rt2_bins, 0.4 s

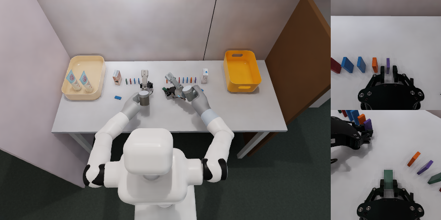R 642 -77 15, 58 51 -63, 66 -75 1, 19. L 707 64 25, 87 -1 -50, -2 -100 0, 18. Camera -193 -46 1184, 50 -1 -87, -3 -100 -1

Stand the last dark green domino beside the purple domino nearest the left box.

0 127 127 142 133 127 132 255 103 119 150 118 132 124 160
